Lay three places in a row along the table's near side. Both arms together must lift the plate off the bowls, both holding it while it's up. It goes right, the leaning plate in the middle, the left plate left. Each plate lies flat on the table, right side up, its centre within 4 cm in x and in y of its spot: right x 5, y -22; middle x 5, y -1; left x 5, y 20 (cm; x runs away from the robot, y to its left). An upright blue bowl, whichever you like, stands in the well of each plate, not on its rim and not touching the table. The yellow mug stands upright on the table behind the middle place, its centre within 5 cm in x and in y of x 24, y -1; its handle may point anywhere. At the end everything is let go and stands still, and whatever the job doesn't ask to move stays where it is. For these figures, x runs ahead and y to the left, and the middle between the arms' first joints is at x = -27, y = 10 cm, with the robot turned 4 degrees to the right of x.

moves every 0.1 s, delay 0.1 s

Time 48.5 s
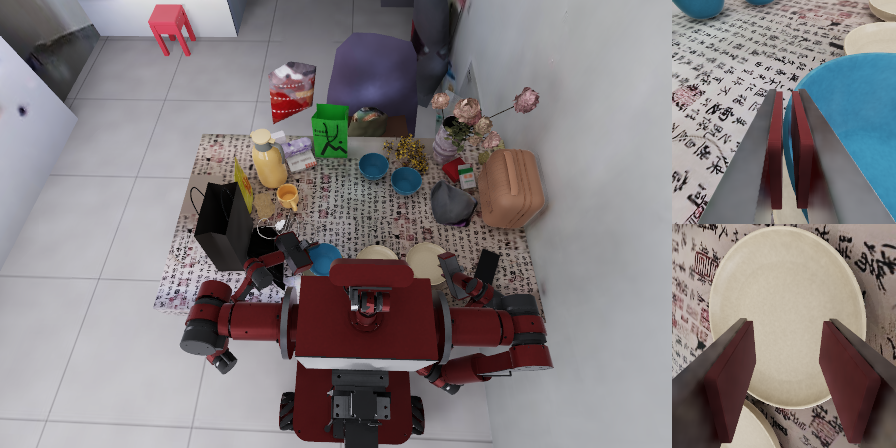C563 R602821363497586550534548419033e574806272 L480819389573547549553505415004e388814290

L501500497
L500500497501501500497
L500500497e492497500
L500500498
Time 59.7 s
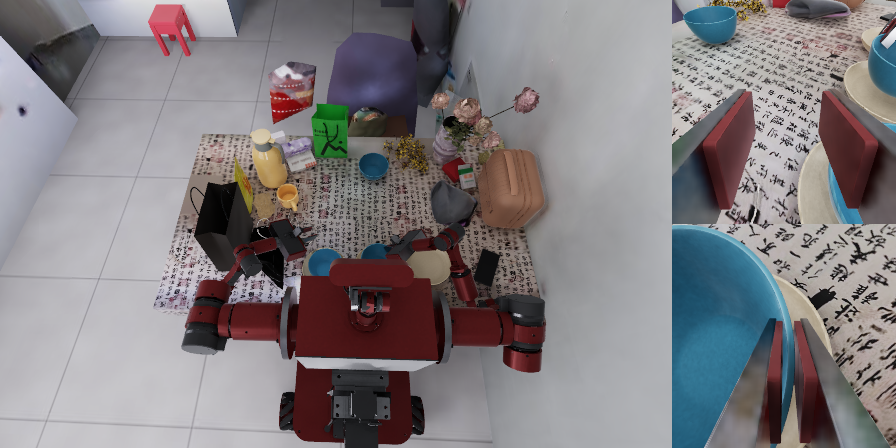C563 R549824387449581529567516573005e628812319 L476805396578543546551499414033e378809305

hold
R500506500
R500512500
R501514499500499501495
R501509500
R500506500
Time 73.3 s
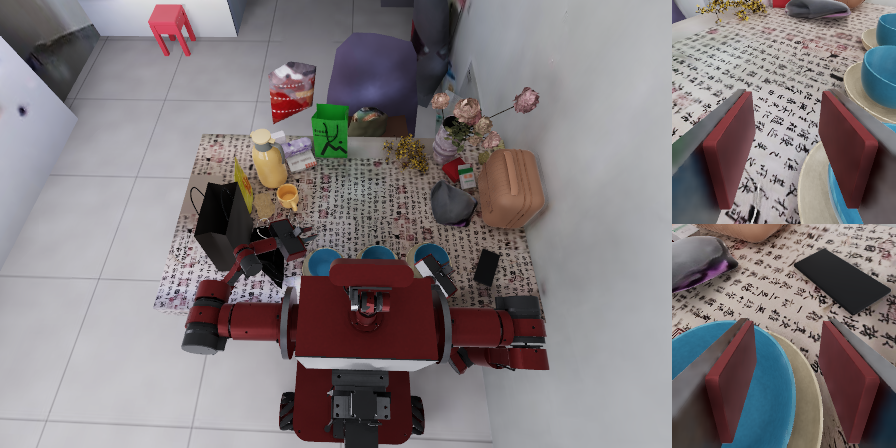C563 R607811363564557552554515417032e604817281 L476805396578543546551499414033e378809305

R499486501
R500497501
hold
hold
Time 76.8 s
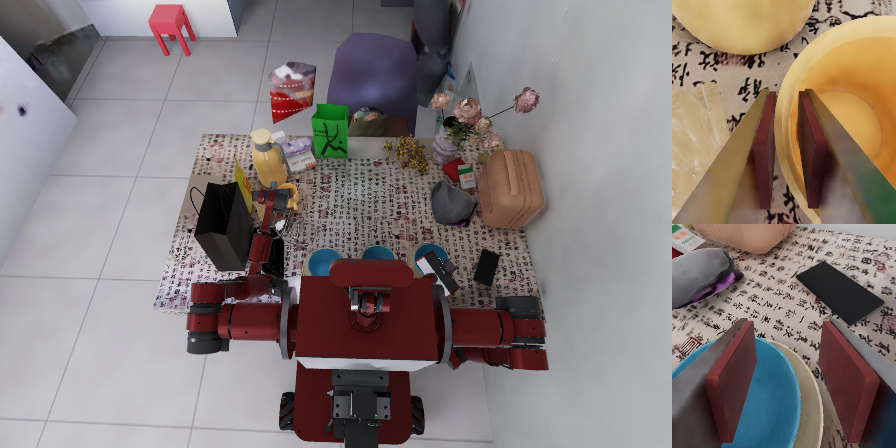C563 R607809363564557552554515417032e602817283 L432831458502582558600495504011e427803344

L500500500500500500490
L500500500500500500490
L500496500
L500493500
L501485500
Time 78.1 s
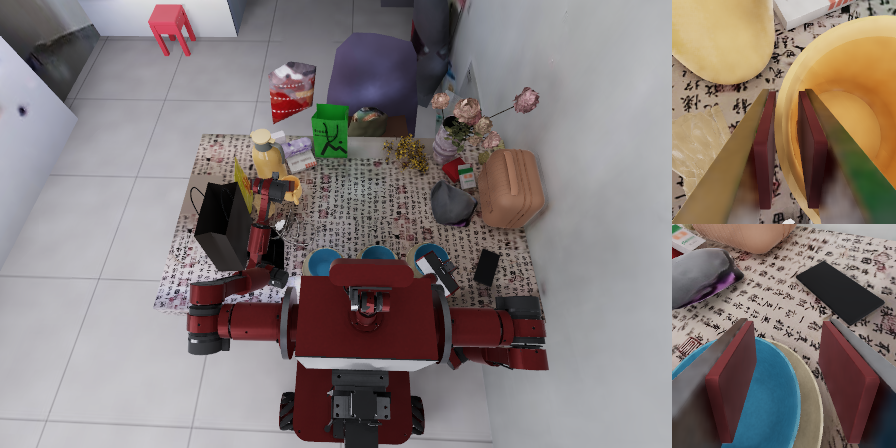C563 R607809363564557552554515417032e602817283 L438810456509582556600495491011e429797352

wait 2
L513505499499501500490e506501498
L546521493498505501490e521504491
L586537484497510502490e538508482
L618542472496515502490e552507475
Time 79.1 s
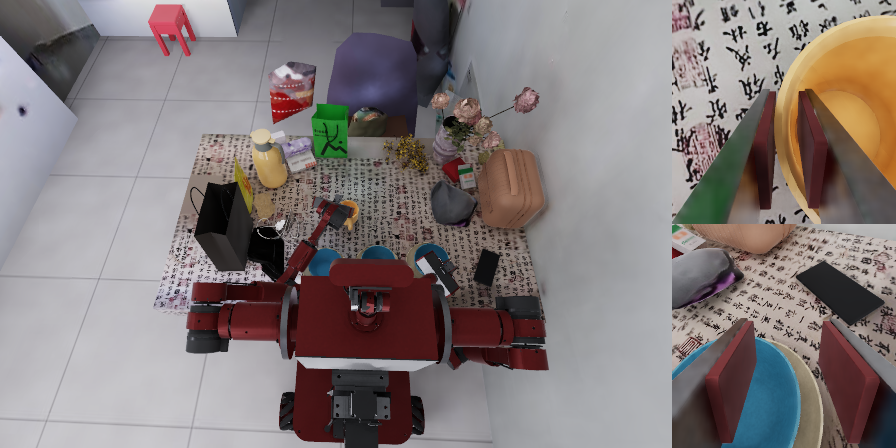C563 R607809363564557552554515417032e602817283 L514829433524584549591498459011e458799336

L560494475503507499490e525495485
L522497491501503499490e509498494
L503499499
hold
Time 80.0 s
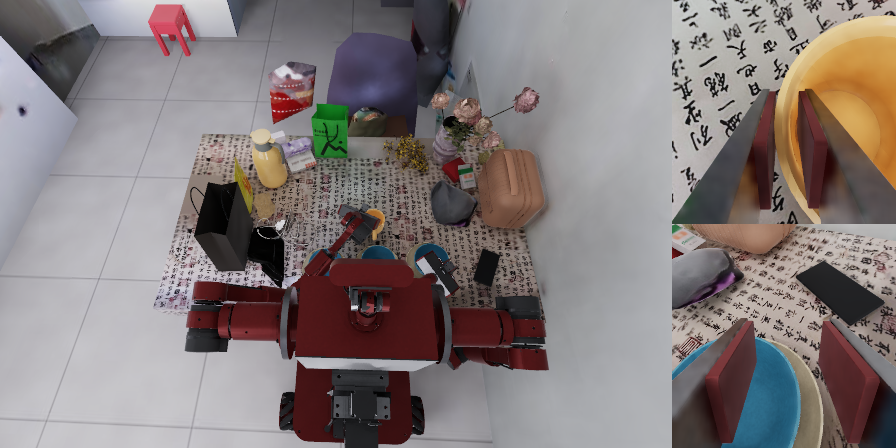C563 R607809363564557552554515417032e602817283 L530829427528582550588498453011e467797330

L499506500
L500505500
L500503500
L500501500500500500516
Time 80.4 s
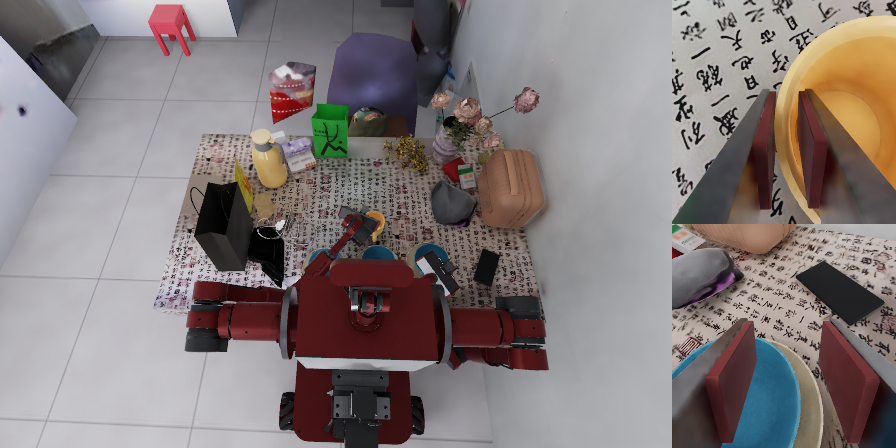C563 R607809363564557552554515417032e602817283 L530830427528582550588499453016e467797330

L500500500500500500516
hold
hold
hold
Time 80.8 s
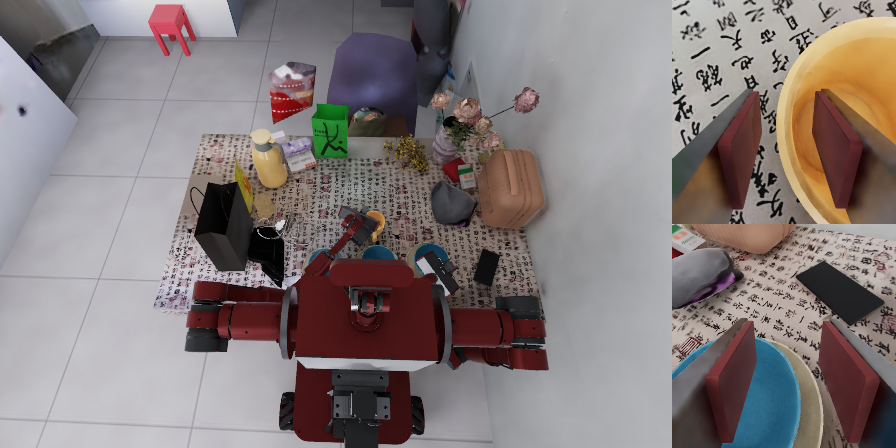C563 R607809363564557552554515417032e602817283 L530830427528582550589499454027e467797330

hold
L500495500
L500490500
L500480500500500500507
L500471500500500500507
L500470500
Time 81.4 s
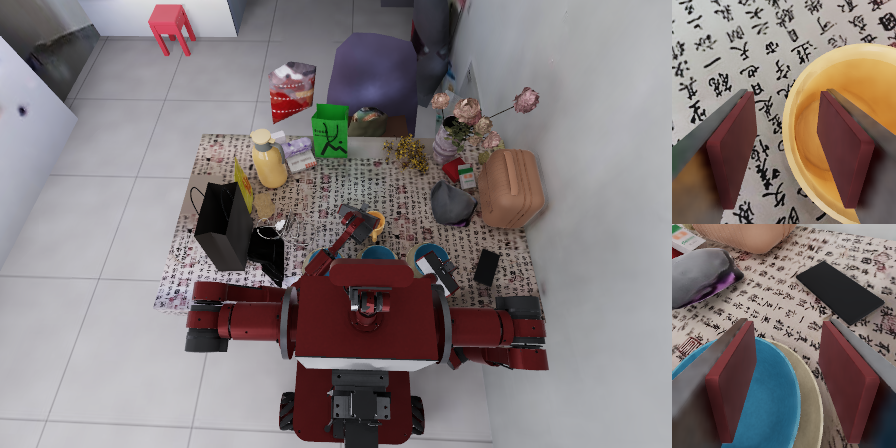C563 R607809363564557552554515417032e602817283 L529821427527582550589499454033e469795332

L500473500
L500475500
L501474500
L501485500
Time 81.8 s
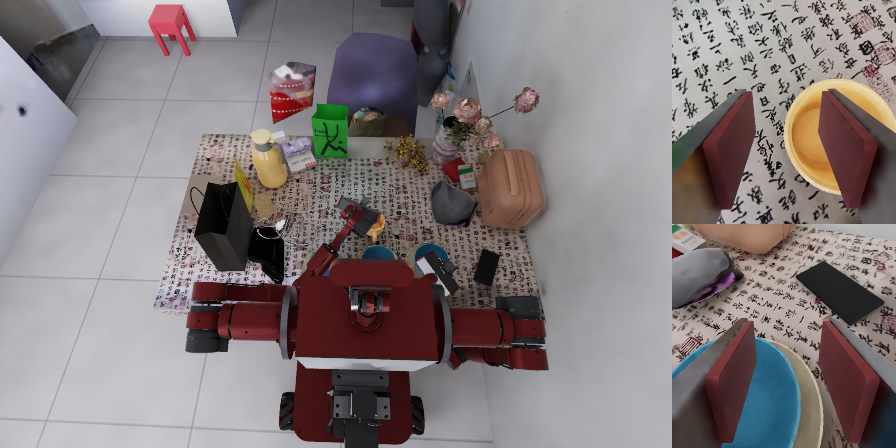C563 R607809363564557552554515417032e602817283 L529811427527582550589499454033e471792334

L500496501
hold
hold
hold
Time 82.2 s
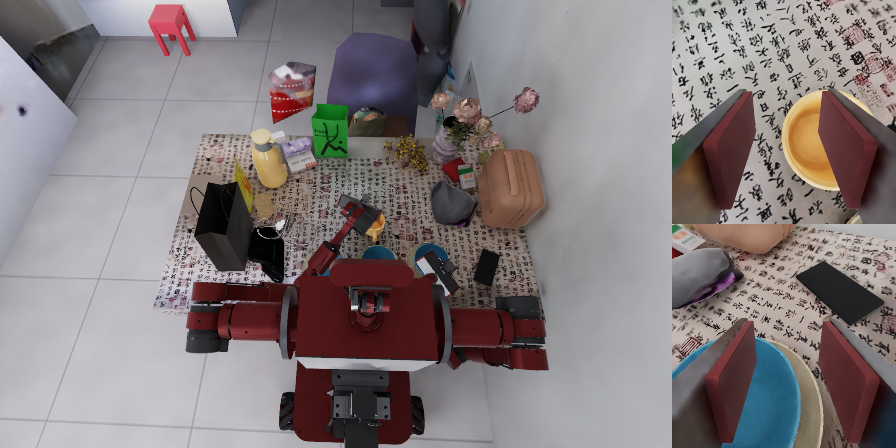C563 R607809363564557552554515417032e602817283 L530809427528581551589498454033e472791335

hold
hold
hold
hold
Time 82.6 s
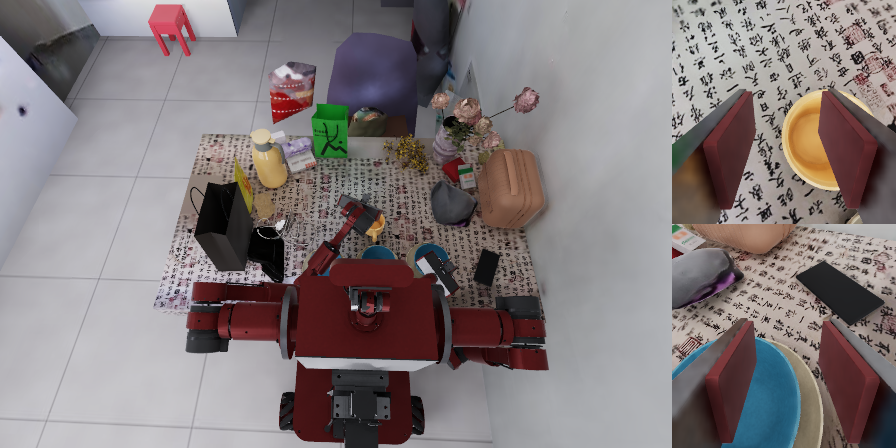C563 R607809363564557552554515417032e602817283 L530809427528581551589499454033e472791335

hold
hold
hold
hold
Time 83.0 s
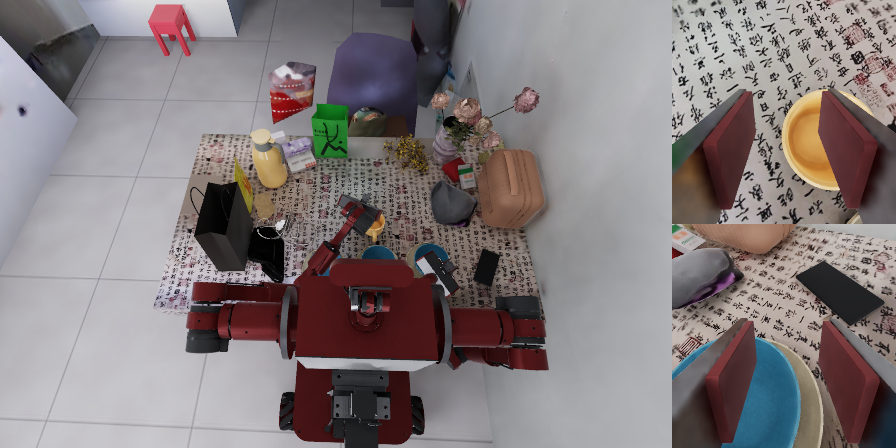C563 R607809363564557552554515417032e602817283 L530809427528581551589499454033e472791335

hold
hold
hold
hold
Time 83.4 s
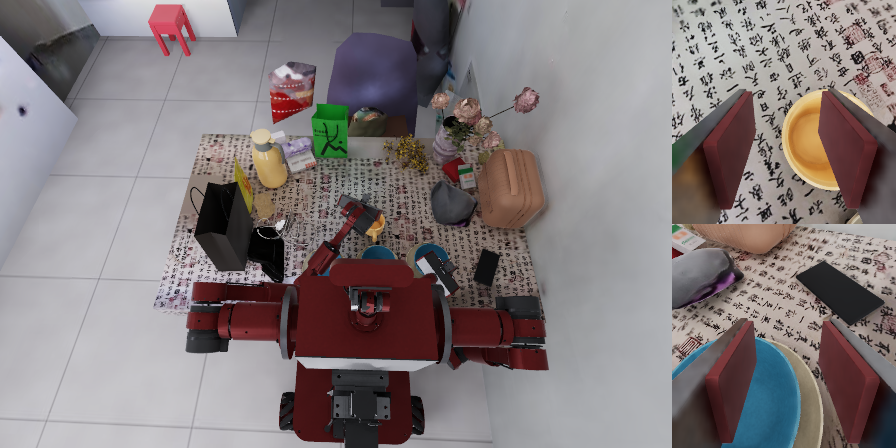C563 R607809363564557552554515417032e602817283 L530809427528581551589499454033e472791335

done
